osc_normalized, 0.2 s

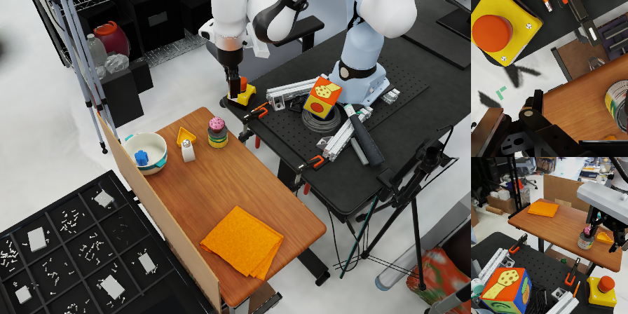R 384 -160 141, -2 1 -100, 42 91 0, 72. Camera 871 544 939, -34 -48 -81, -81 58 0

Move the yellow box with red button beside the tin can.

[-0.141, -0.093, -0.028, 0.002, 0.003, -0.046, -0.63]
